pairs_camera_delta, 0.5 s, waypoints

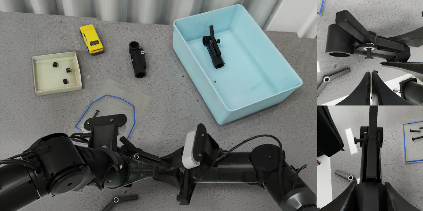R 7 133 638, -90 12 42, 24 -66 71, 30. L -52 129 584, 36 26 89, 93 -9 -35, 0. Camera 714, 11 -50 -86

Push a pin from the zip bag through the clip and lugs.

R: grip=-30 | L: position x=+0 y=-5 z=+5 rotation rx=+0.3 ry=-0.2 rz=+0.0
